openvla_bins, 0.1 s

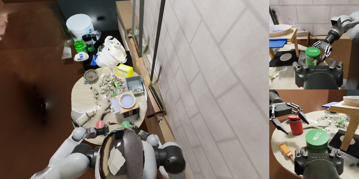R -79 317 1219, -72 -22 66, 57 -73 37, 71. L -134 317 1142, 87 -1 49, 26 86 -43, 83. Camera 1281, 1 -45 -89

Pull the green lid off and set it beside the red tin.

128 128 128 128 128 128 73 130 127 128 128 128 128 211
